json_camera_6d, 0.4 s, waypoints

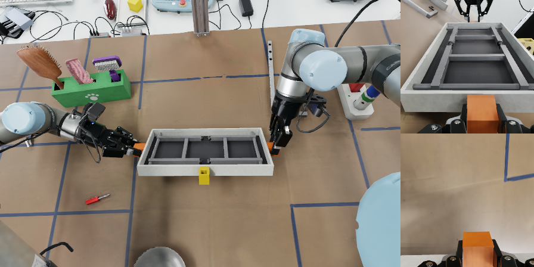R 217 41 761, -12 86 50, -4 50 -87, 34. L -188 47 784, 94 32 14, -5 50 -86, 34. Camera 813, -6 -41 -91
{"right": {"position": [0.217, 0.041, 0.761], "rotation": [0.992, 0.121, 0.021, -0.043, 0.499, -0.866], "gripper": 0.034}, "left": {"position": [-0.188, 0.047, 0.784], "rotation": [0.346, -0.802, -0.487, -0.046, 0.504, -0.862], "gripper": 0.034}}

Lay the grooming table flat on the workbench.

{"right": {"position": [0.219, 0.058, 0.807], "rotation": [0.994, 0.059, 0.090, -0.011, 0.888, -0.460], "gripper": 0.000}, "left": {"position": [-0.185, 0.063, 0.832], "rotation": [0.335, -0.426, -0.841, -0.017, 0.889, -0.457], "gripper": 0.000}}
